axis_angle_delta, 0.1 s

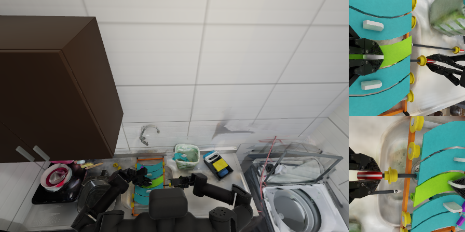R 384 -63 42, 22 42 -88, 96 8 27, 16. L 378 141 82, 4 -59 -81, -100 -7 1, 8. Camera -107 -14 1352, 70 -3 -72, -1 -100 3

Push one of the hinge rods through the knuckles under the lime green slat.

right position: -0.1 1.3 0.1; rotation: 0.64 -0.35 0.69 0.3; gripper: 0.0
left position: 0.0 0.0 0.0; rotation: 0.15 -0.75 0.65 0.1; gripper: 0.0
